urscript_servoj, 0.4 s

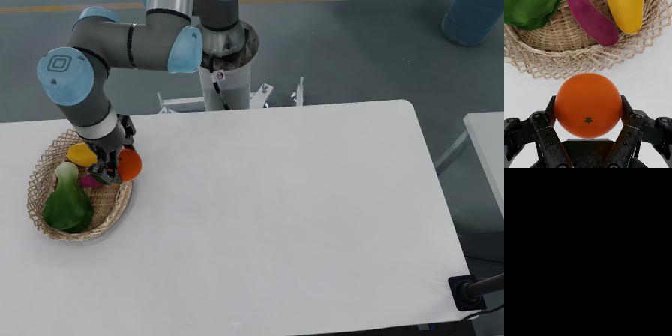R joints 107 -103 -106 -61 89 99, 557 30 140, 0 1 -100, -99 -15 -1, 73. Camera 801 438 864, -43 -18 -89, -38 92 0
servoj([1.8688, -1.8013, -1.8457, -1.0642, 1.5602, 1.7255])
rq_move(42)

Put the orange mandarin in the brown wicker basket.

servoj([1.7530, -1.9866, -1.7160, -1.0161, 1.5586, 1.6274])
rq_move(157)
